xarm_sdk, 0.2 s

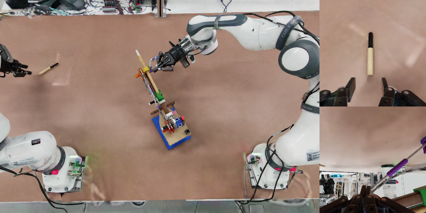R 440 41 166, -46 82 -35, -87 -49 -1, 1. L 500 787 85, 30 -37 -88, -79 -62 -1, 46. Camera -85 18 1042, 34 0 -94, -1 -100 -1
right.set_servo_cartesian([440.5, 41.3, 165.8, -178.1, 69.2, -58.8])
right.set_gripper_position(6)
left.set_servo_cartesian([500.2, 787.3, 85.3, -179.5, -28.7, -52.1])
left.set_gripper_position(461)

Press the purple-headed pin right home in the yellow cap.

right.set_servo_cartesian([441.3, 45.7, 165.9, -178.7, 69.6, -59.7])
right.set_gripper_position(0)
left.set_servo_cartesian([500.2, 787.3, 85.3, -179.5, -28.7, -52.0])
left.set_gripper_position(456)
